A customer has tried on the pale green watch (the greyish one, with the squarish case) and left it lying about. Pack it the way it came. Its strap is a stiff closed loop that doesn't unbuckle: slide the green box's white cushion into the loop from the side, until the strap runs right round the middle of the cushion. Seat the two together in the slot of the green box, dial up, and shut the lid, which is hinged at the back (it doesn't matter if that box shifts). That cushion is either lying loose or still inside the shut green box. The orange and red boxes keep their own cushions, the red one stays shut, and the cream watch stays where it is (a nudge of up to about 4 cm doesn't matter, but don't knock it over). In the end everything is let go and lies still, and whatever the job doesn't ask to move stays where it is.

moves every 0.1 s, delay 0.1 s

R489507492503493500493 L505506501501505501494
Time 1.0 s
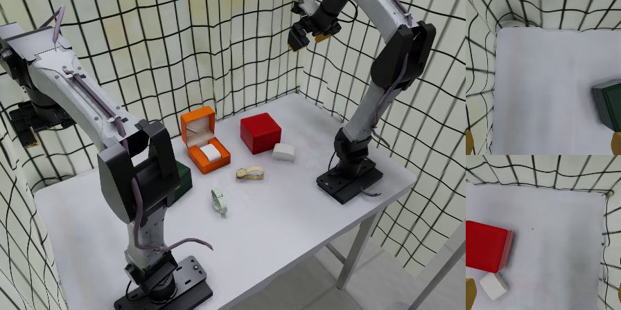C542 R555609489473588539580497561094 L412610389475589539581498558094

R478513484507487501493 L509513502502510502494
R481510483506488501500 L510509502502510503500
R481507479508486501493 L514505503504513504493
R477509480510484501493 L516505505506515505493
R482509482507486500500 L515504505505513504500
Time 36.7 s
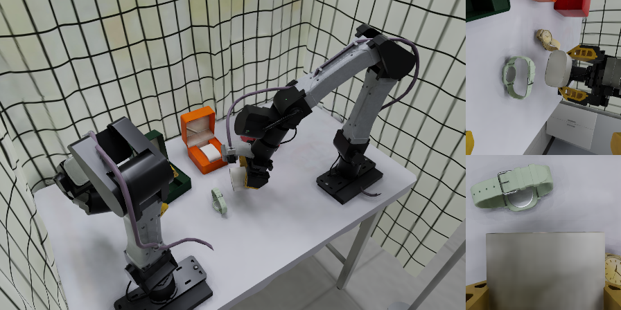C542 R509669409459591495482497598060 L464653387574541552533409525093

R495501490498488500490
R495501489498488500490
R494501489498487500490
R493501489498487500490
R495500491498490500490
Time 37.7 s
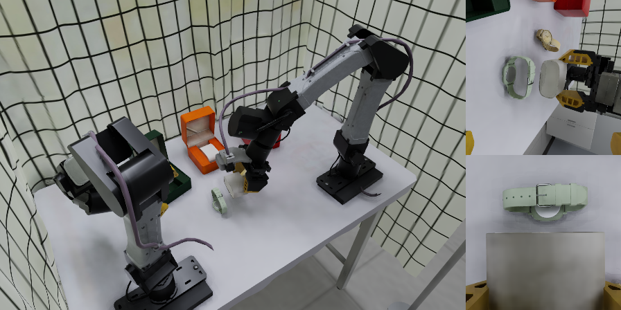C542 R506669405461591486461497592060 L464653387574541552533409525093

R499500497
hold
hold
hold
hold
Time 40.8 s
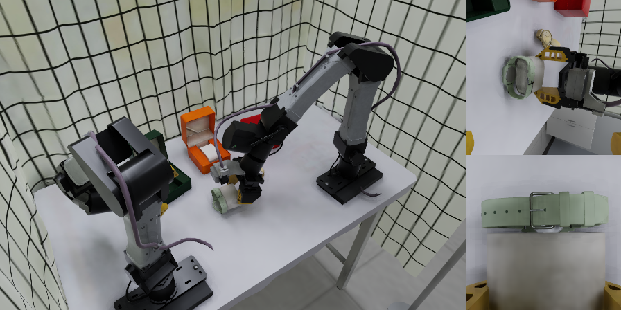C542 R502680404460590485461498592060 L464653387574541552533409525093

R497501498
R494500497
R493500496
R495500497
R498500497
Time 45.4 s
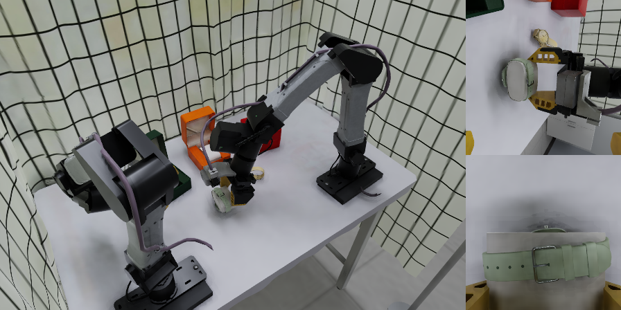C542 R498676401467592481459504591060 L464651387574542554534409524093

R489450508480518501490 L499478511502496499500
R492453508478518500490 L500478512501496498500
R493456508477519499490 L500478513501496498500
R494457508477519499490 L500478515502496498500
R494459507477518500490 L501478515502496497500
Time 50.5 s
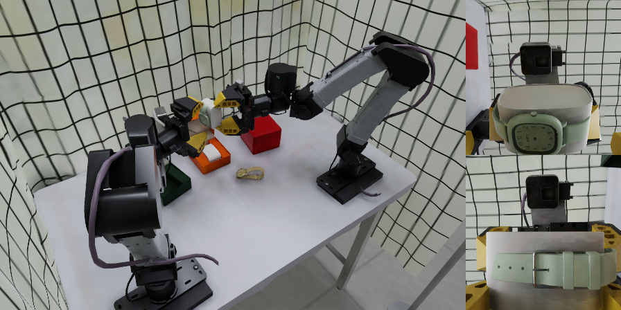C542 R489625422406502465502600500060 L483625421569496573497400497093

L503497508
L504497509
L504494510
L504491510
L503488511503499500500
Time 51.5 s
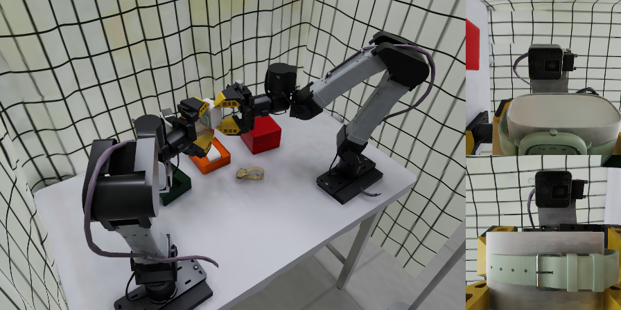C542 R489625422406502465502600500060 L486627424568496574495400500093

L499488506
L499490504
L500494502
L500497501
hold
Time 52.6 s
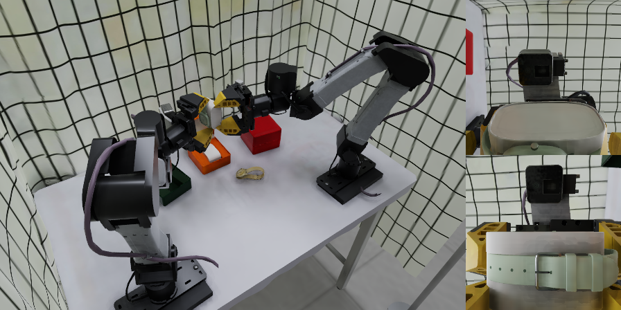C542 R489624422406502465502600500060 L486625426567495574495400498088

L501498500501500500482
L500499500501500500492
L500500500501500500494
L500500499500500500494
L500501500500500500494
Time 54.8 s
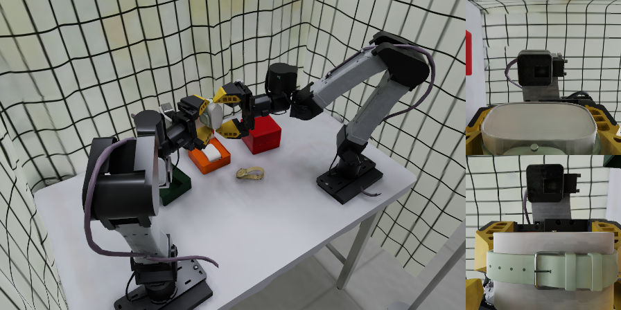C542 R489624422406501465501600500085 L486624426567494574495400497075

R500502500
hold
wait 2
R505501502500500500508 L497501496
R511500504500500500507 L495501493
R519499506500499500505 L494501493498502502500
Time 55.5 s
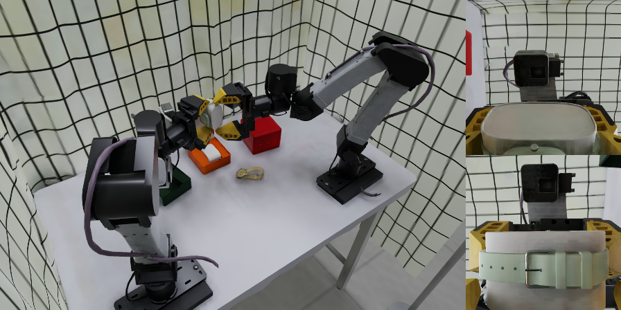C542 R490626422406503466503600500090 L486624426567495574495400497075

R524493509 L494501492497503503500
R526489511501500501500 L492498492497505506500
R525489512501500500500 L492493492499507509500
R523484518502502498500 L492487493501510511500
R521480524503504497500 L492482493504513513500
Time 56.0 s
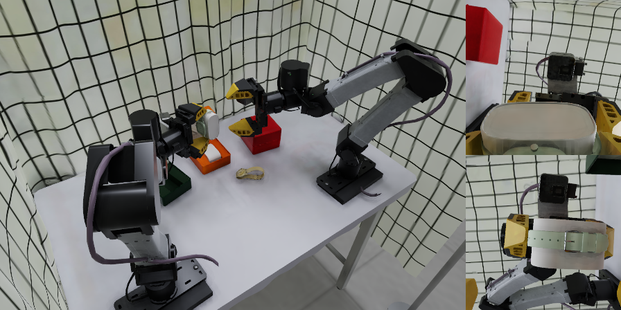C542 R498626428405507469507600499093 L484631424569510571498401515075

R518472527505505497500 L492483492504515515500
R514459528507505501500 L492483491505517516500
R513455528509505502500 L491482492509519517500
R514458527508505500500 L490483496511520518500
R509465516507502502500 L488490498511521519500
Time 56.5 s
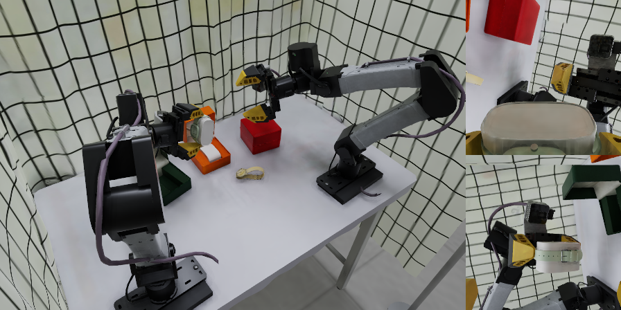C542 R506624441404521480522597497093 L481633420577532555514407535075

R504470506507499506500 L487492500513522519500
R502477499506498506500 L485494503515523520500
R502481498504498505500 L483497505515523520500
R501481499503499504500 L482502506514522521500
R501481499503499504500 L481506505512521522500
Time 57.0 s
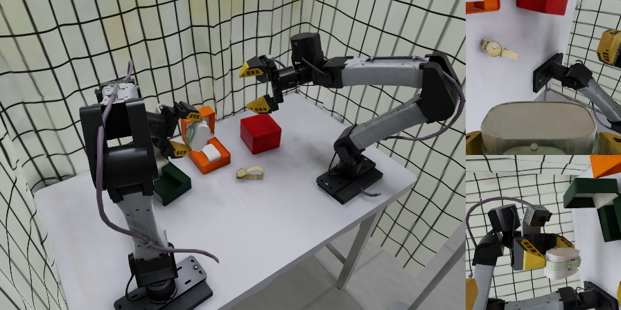C542 R507620444404522483522597501093 L478634417581551529541415534075

R501484499502499504500 L481508504509521522500
R501490499502499503500 L481510502507520521500
R500496500 L482512502506520521500
R499497500 L484513500504520520500
R499498501 L486513500504521520500
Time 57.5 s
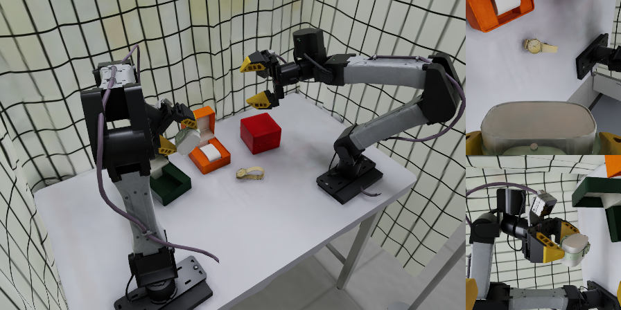C542 R508616444404519482519598503093 L471638417571570512567429519075

L486514499503521520500
L485514499503521520500
L485514499503521520500
L485514499504520519500
L485514499504520519500
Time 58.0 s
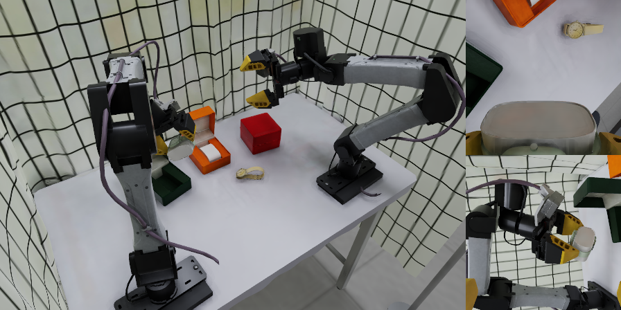C542 R508615444403519482518598504093 L467644416552586497586448498075

L485514499504520519500
L485515500505520519500
L485516501506520518500
L485518498505520518500
L486519493504520517500
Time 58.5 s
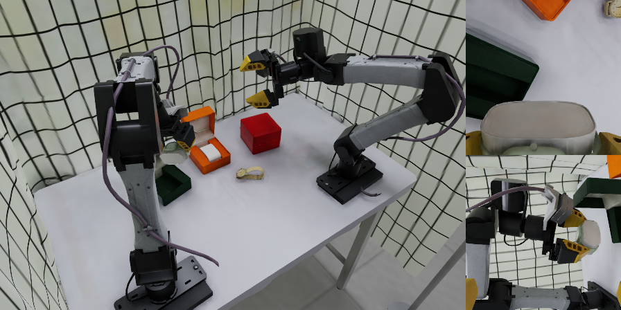C542 R508616444403519482519598504093 L463650416528596493592471473075

L486516493505521517500
L486512493507521517500
L487508494509520516500
L490503494507515511500
L491503494506513510500
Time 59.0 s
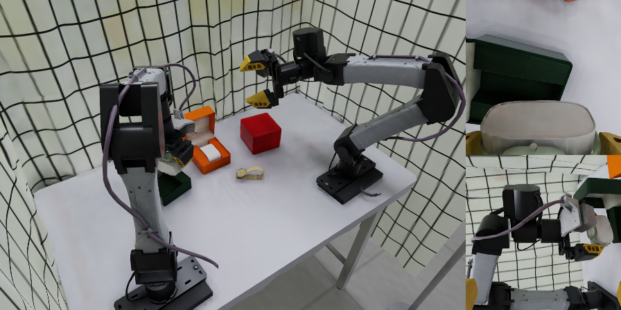C542 R508616444403519482519598504093 L459658415507600496586492449075

L491504496506513509500
L493504495505513508500
L494501495504510506500
L495501496504510506500
L495502497505510506500
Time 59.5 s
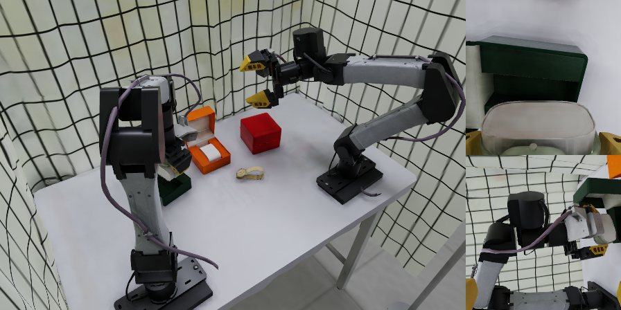C542 R508616444403519482519598504093 L457662415497600501578503438075

L495503497505511506500
L496501496504509504500
L497498496503506503500
L498496497502504502500
L499496497502502501500
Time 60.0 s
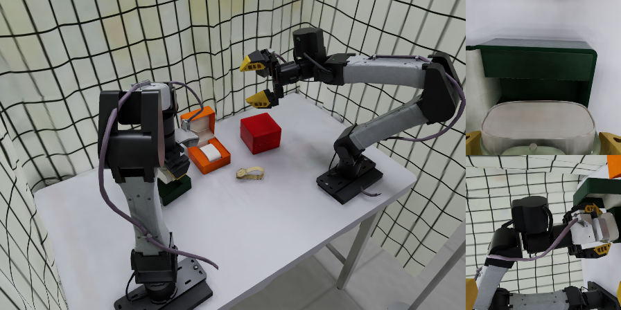C542 R508616444403519482519598504093 L456664415493600506572509431075

L500496498
L500496498
L500496498
L500498499
hold
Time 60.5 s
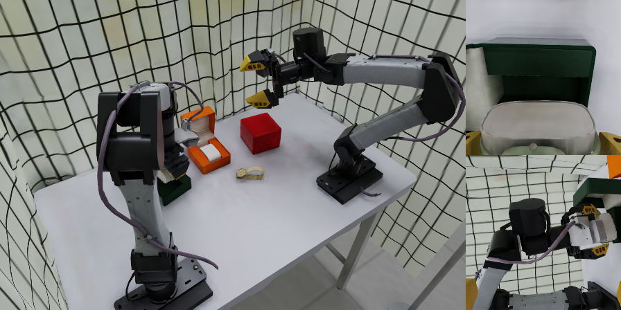C542 R508616444403519482519598504093 L455663415492599508571511430075

hold
hold
L500506502
L500510504499499499500
L501512503
L501514502498498498500
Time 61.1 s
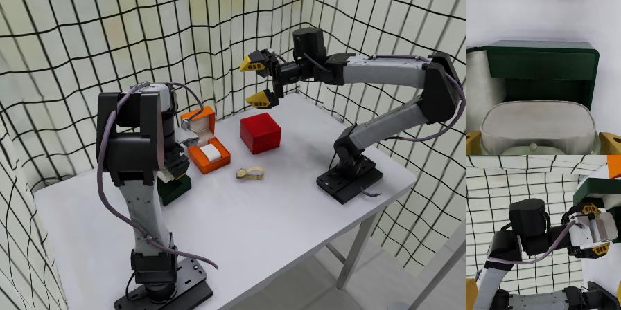C542 R508616444403519482519598504093 L455663416492599510571513430075

L500517501497498498500
L500519500495498498500
L500517499495498498500
L499516499495498498500
L499516500496498498500
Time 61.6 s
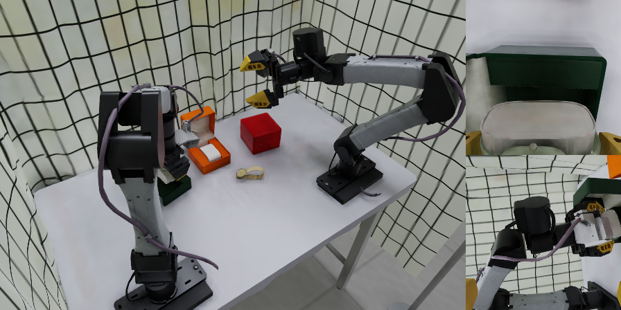C542 R508616444403519482519598504093 L455666417492599510571513430075

L499517500496498497500
L500515498496498497500
L500513497496499497500
L500511498496499498500
L500510499496499498500
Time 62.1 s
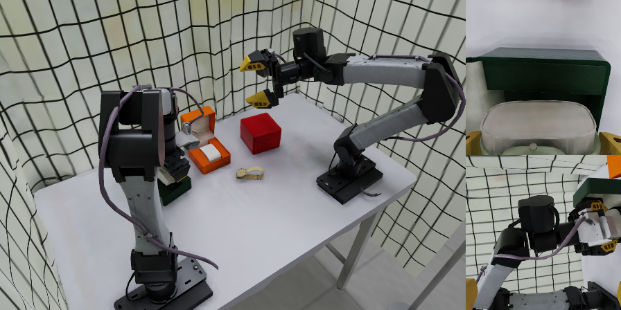C542 R508616444403519482519598504093 L455668417492599510570512430075

L500510499497499497500
L500510499497499497500
L500507499497499498500
L500504499
hold
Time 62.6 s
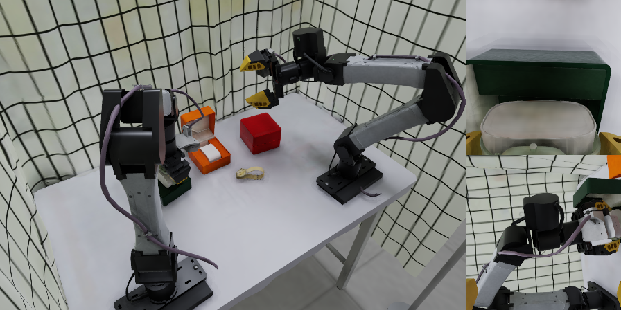C542 R508616444403519482519598504093 L456670417493600507571510430075

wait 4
L499499501
L499499502
L499498502
L500498502
L500498502
L500498503
L500498502
hold
hold
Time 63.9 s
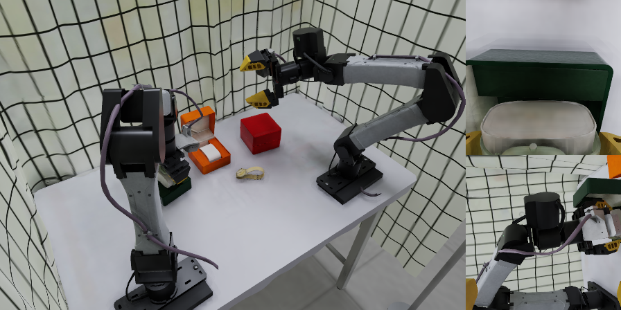C542 R508616444403519482519598504093 L455670417494600506571509430075

hold
L499501499500499500500
L498501499
L498504498499499499500
L498506498
L499509498
L500510499499500498500
L500511499499500498500
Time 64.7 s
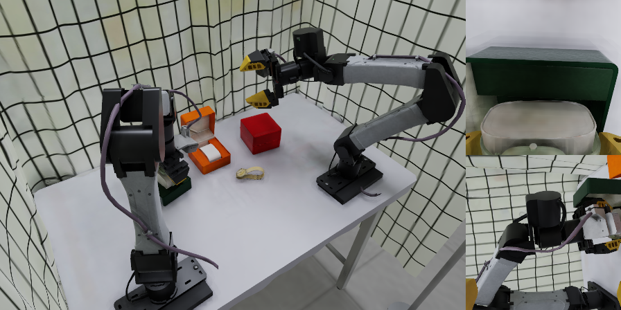C542 R508616444403519482519598504093 L455671417494600506572508431075

L500513498498500498500
L500511497
L500511497498501498500
L500511498
L500510498
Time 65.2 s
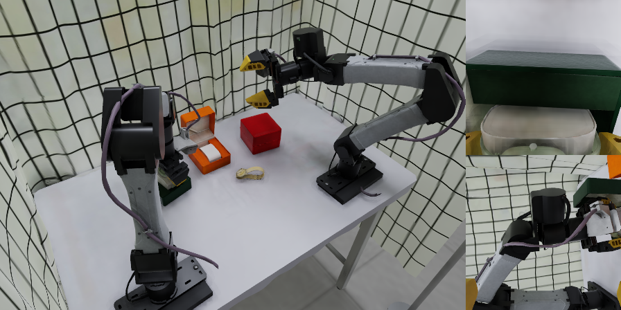C542 R508616444403519482519598504093 L454674418496600505573506432075

L501509496
L501507496
L501506495
L501507495
L501506495
L501506494
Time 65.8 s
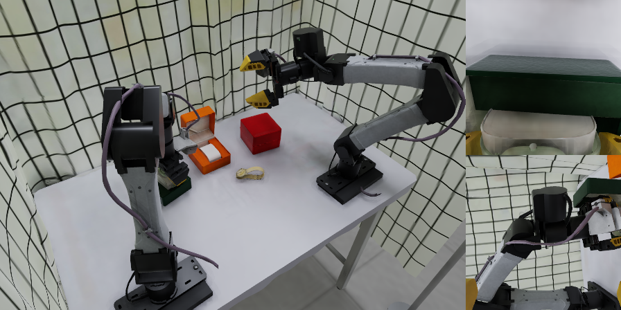C542 R508616444403519482519598504093 L454674418496600505573506431075

L500505494
L500504496
L500502498
hold
hold
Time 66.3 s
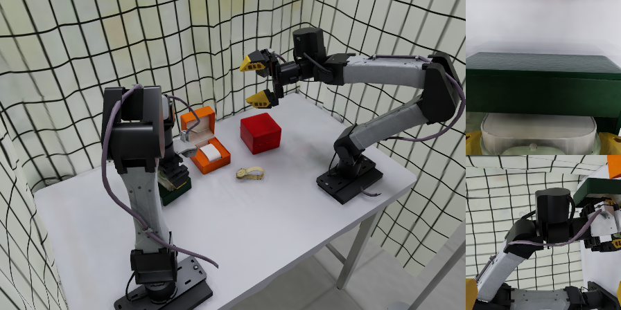C542 R508616444403519482519598504093 L454676417497600504572505431075

hold
L500500500499500500514
L500500500499500500507
hold
L502500499
hold
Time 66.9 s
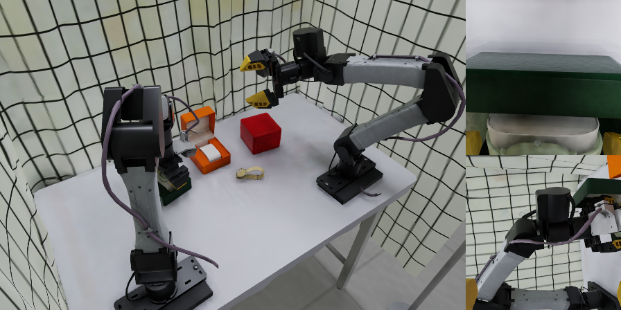C542 R508616444403519482519598504093 L454676417497600504572505431082

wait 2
L502495500501500501500
L503490500502500502500
L503483498504499504500
L504476497506499506500
L503463494510499509500
L500454491512499511500
L496448485512498512500
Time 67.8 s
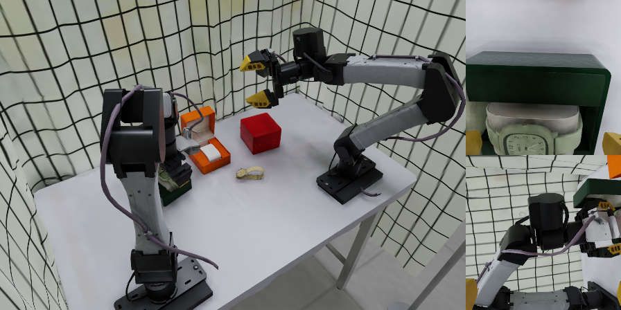C542 R508616444403519482519598504093 L456670415494600507571509430082

L494447483512498513500
L494463488509497510500
L494478495507497507500
L494490500505497505500
L495493500504498504500
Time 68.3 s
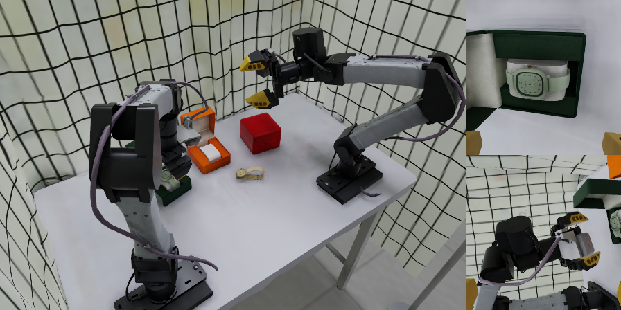C542 R508616444403519482519598504093 L456657410486598515570521432082

L496493500504498504500
L496493500504498504500
L497494500503499503500
L497496500502499502500
hold
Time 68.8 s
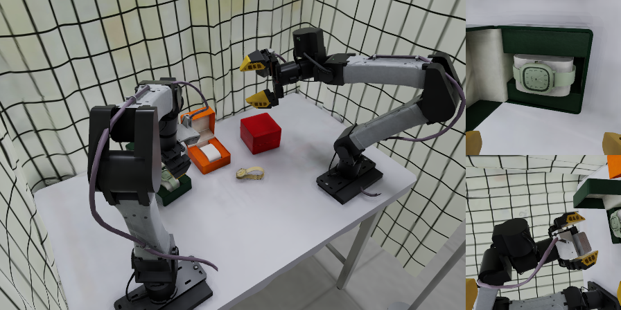C542 R508616444403519482519598504093 L455655410483597517570524433082

hold
hold
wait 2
L498494507507503497500
L496488514514506495500
L492482519518509494495
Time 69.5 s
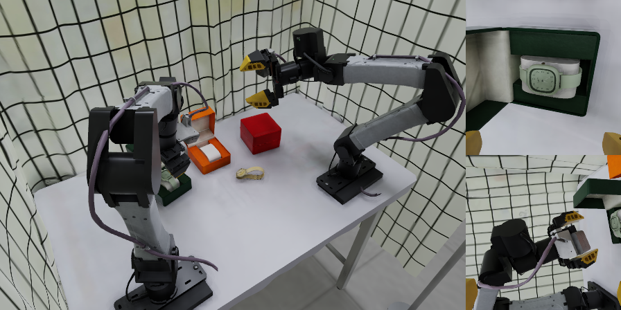C542 R508616444403519482519598504093 L455654412482596523570529435082

L488482520518511492495
L484487522515511494500
L483491523512511496500
L479496525508509499500
L474500526505507502500
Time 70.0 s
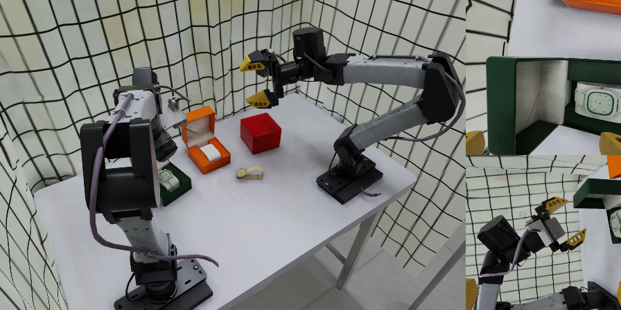C542 R508616444403519482518598504093 L447646423488586549567544440078

L476503524502506502500
L479512524501505501491
L481517525502504500491
L483525523501503499489
L485533517499503499493
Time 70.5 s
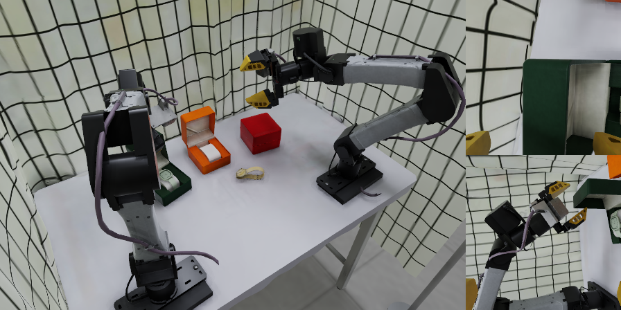C542 R508616444403519482518598504093 L438650431486583554563549440068

L491528509498503498500
L496522501496503497500
L505510492497503497488
L512503487498502497488
L520500478498502498494
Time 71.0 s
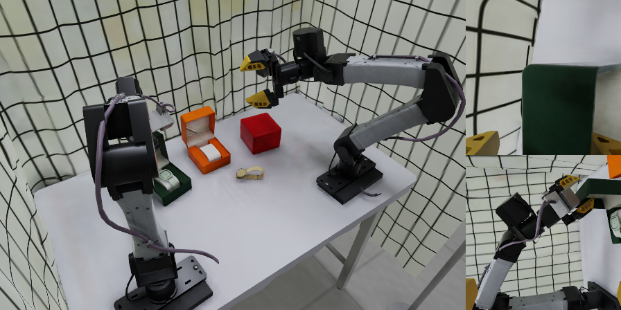C542 R508616444403519482518598504093 L436656434487583554562549439054

L526494475
L531498472
L531506471
L527515472498499498511
L523519474497498498511
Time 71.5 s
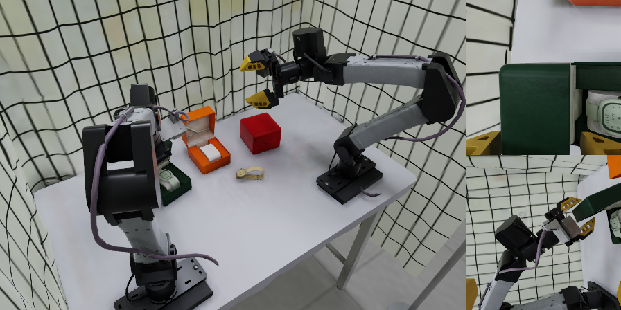C542 R508616444403519482518598504093 L447655423489582555560550438054

L516522481498498498516
L511521487499498499511
L506520492499498499517
L503519494499498499512
L504514494499498499511
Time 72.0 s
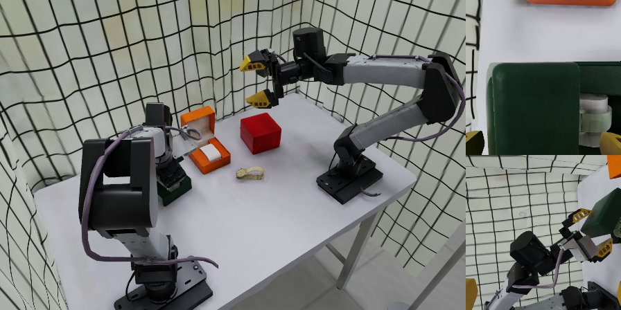C542 R508616444403519482518598504093 L454663416490583554561548438081

L507510492499499500506
L509504491499499500506
L509497492
L509482489
L510472484
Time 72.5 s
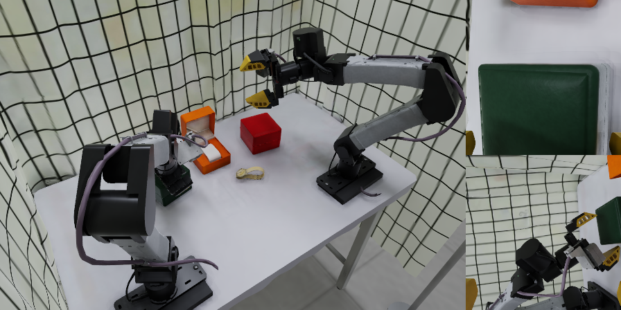C542 R508616444403519482518598504093 L457665413489584554561548437092

L508455482
L506439485505498499500
L504430484507498499500
L503429481506499499500
L502450490505499500500
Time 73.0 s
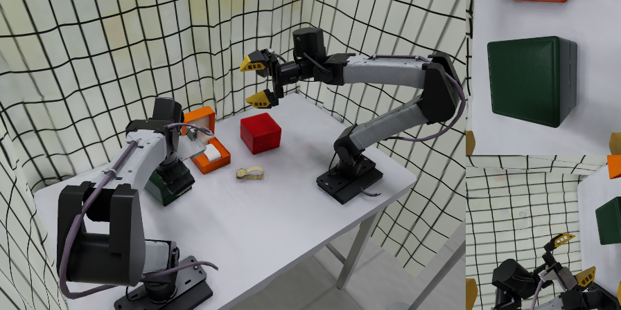C542 R508616444403519482518598504093 L460649400489586550562545436092

L501470501505499500500
L500488504
L500493503
L500493504
L500493504
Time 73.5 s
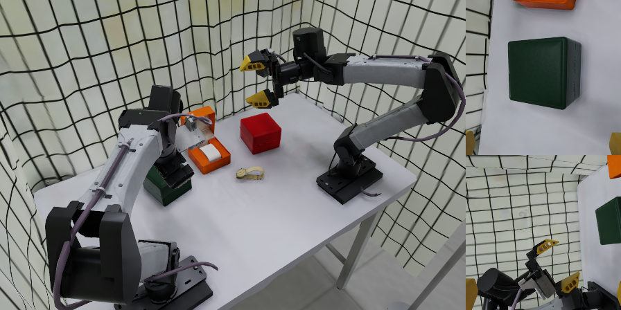C542 R508616444403519482518598504093 L461640398489584554562548438092

L500494504
L500496503
L500498501
hold
hold
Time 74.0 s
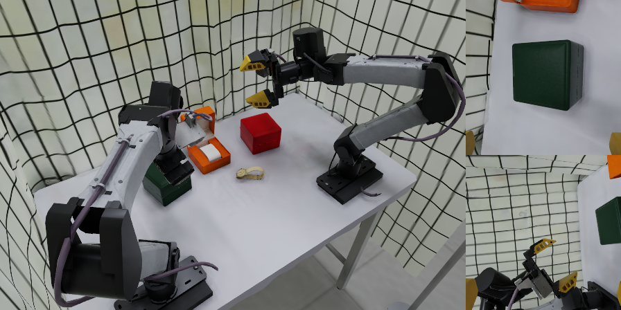C542 R508616444403519482518598504093 L461639399489584554562548438092

hold
hold
hold
hold
hold
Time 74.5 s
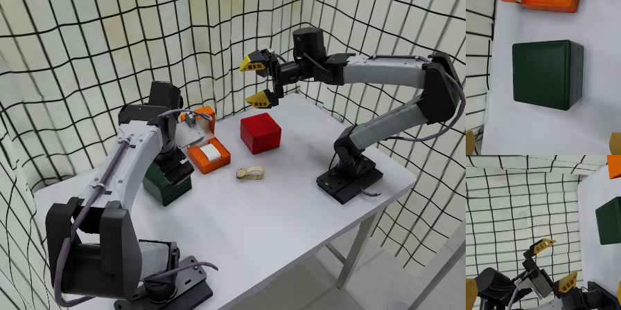C542 R508616444403519482518598504093 L461638399489584554562548438092

hold
hold
hold
hold
hold
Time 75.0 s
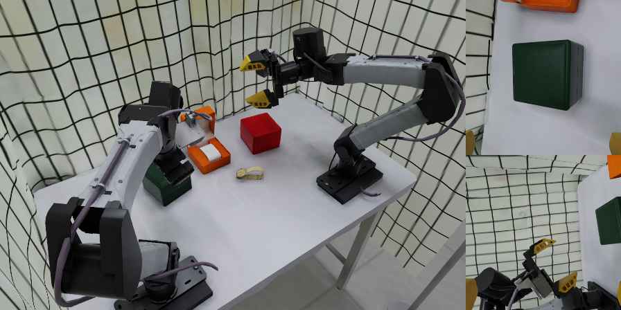C542 R508616444403519482518598504093 L461638399489584554562548438092

hold
hold
hold
hold
hold
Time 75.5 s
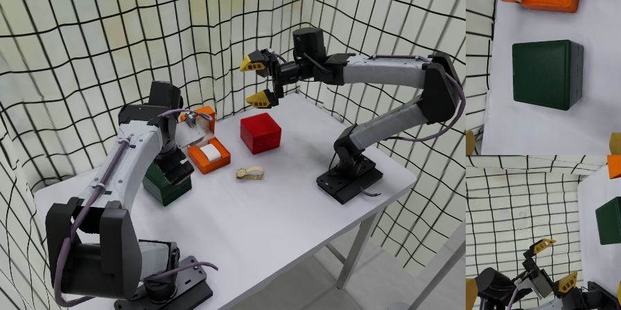C542 R508616444403519482518598504093 L461638399489584554562548438092

done
